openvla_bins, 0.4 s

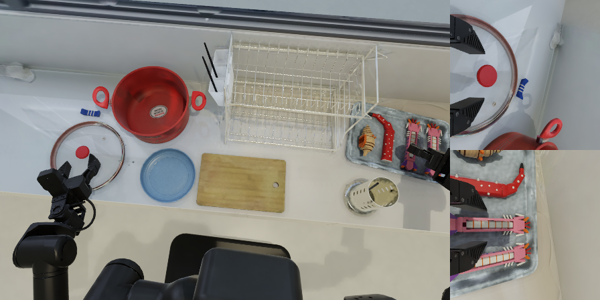R 669 -1 991, 16 -27 95, 96 27 -8, 52. L -482 36 967, -26 -56 79, 95 -31 9, 73. Camera 1019, 0 -29 -96

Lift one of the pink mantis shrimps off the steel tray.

135 114 166 128 128 128 114 128 128 128 128 128 128 174
